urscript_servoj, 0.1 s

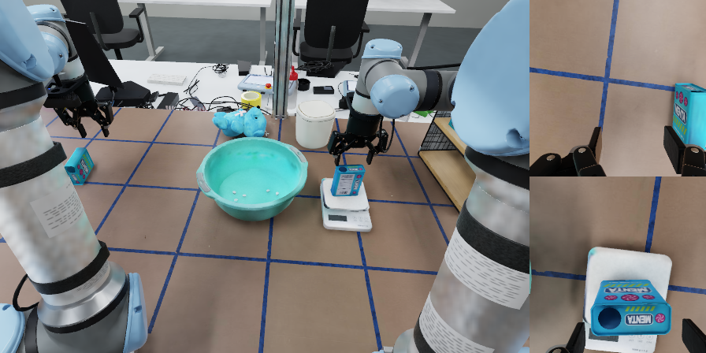R joints 92 -76 103 -117 -90 -7, 547 -222 146, 0 0 -100, 14 -99 0, 88. L joints -63 -104 -96 -69 90 199, 571 518 184, 0 0 -100, -14 99 0, 61. Camera -111 -18 674, 74 5 -67, 7 -100 1
servoj([1.6055, -1.3336, 1.8018, -2.0471, -1.5713, -0.1171]) # right
rq_move(0) # right
servoj([-1.0916, -1.8203, -1.6777, -1.2081, 1.5623, 3.4718]) # left
rq_move(79) # left

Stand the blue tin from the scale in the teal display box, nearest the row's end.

servoj([1.6067, -1.2967, 1.8420, -2.1198, -1.5713, -0.1159]) # right
rq_move(78) # left
